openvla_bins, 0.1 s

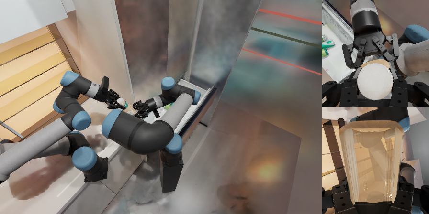R -177 39 923, -91 39 -17, 38 58 -72, 54. L -211 -15 862, 71 39 59, 19 69 -69, 37. Camera 1381, 0 -62 -78

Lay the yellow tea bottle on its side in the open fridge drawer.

128 128 128 128 128 128 44 128 128 127 128 128 128 230
